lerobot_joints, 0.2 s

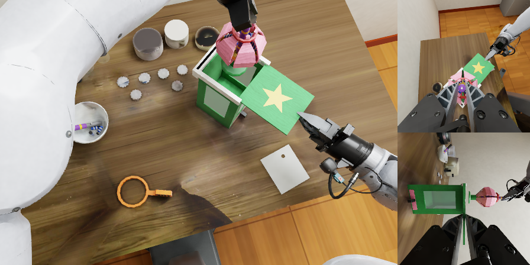R joints 2 5 -70 -93 -39 -13 -71, 298 -343 207, 81 59 0, 0 0 100, 4. L joints -23 -106 28 -37 -74 32 -69, 448 -232 394, -7 -46 -89, -99 16 0, 12. Camera 142 -34 870, 26 -11 -96, -27 -96 4
{"right_j1.pos": 2.4, "right_j2.pos": 5.4, "right_j3.pos": -69.8, "right_j4.pos": -93.2, "right_j5.pos": -38.9, "right_j6.pos": -12.6, "right_j7.pos": -70.8, "right_grip.pos": 5, "left_j1.pos": -22.9, "left_j2.pos": -106.4, "left_j3.pos": 27.7, "left_j4.pos": -36.9, "left_j5.pos": -74.3, "left_j6.pos": 32.3, "left_j7.pos": -69.0, "left_grip.pos": 15}

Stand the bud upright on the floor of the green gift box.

{"right_j1.pos": 2.4, "right_j2.pos": 5.4, "right_j3.pos": -69.8, "right_j4.pos": -93.2, "right_j5.pos": -38.9, "right_j6.pos": -12.6, "right_j7.pos": -70.8, "right_grip.pos": 0, "left_j1.pos": -23.0, "left_j2.pos": -106.5, "left_j3.pos": 27.5, "left_j4.pos": -36.4, "left_j5.pos": -74.4, "left_j6.pos": 32.4, "left_j7.pos": -69.2, "left_grip.pos": 0}
